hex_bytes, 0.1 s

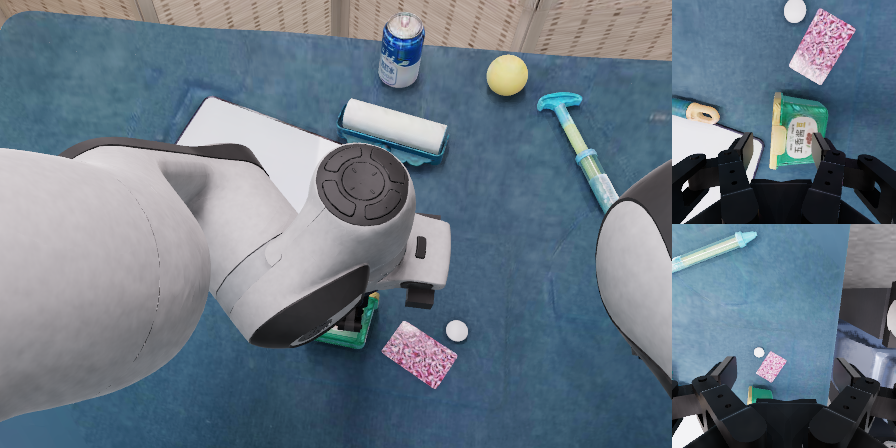R 264 553 227, -1 100 2, -8 2 -100, 85. L 22 747 322, 1 98 17, -13 17 -98, 52. Camera 876, 0 88 48, 100 0 0

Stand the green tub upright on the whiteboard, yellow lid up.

8008008008008008000007D684084A80381185B000
